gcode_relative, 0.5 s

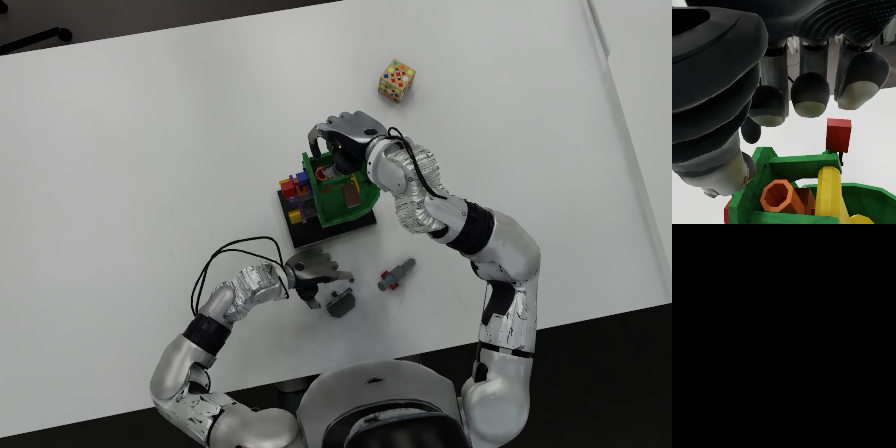R 374 18 271, -13 47 -87, -96 -30 -2, 16, tips -7 -84 130, -9 -113 131, 2 -77 89, 16 -82 84, 33 -86 75. L 209 36 50, -44 -22 -87, 46 -89 -1, 67, tips -11 58 137, -13 140 132, 3 80 84, 18 83 80, 32 84 73. Camera 136 38 864, 24 -4 -97, -17 -99 0

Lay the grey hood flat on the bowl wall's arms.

T1 G91 G1 X0.1 Y0.3 Z-0.5 A0.0 B0.2 C0.3 S19.9
T2 G91 G1 X-7.4 Y-3.9 Z-21.6 A-0.1 B0.1 C0.0 S70.7
